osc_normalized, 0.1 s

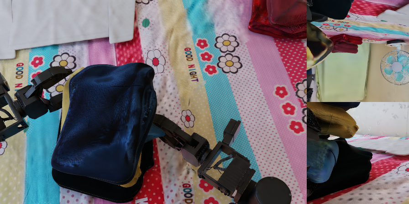R 445 -28 82, 68 70 -21, -14 -15 -98, 38. L 577 179 141, 52 -85 -7, 4 -6 100, 82. Camera 155 2 819, 44 -4 -90, -8 -100 0

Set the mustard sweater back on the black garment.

[0.000, 0.000, 0.000, 0.000, 0.000, 0.000, 1.00, -0.004, -0.021, 0.004, 0.001, 0.002, -0.005, -0.99]
